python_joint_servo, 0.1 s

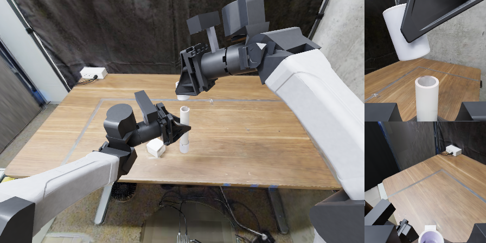R joints 25 111 129 -51 -34 -11, 405 37 333, 40 80 -45, 85 -50 -14, 30. L joints -14 89 48 41 46 -1, 389 29 206, 50 -87 0, -87 -50 1, 23. Camera 28 26 604, 69 2 -72, 3 -100 -1
right.servo_j([0.442, 1.931, 2.249, -0.887, -0.586, -0.185])
right.gripper.move(0.030)
left.servo_j([-0.236, 1.562, 0.831, 0.724, 0.811, -0.009])
left.gripper.move(0.023)

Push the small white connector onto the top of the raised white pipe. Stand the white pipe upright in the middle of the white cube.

right.servo_j([0.439, 1.894, 2.222, -0.890, -0.587, -0.186])
right.gripper.move(0.000)
left.servo_j([-0.235, 1.524, 0.822, 0.722, 0.829, -0.009])
left.gripper.move(0.000)
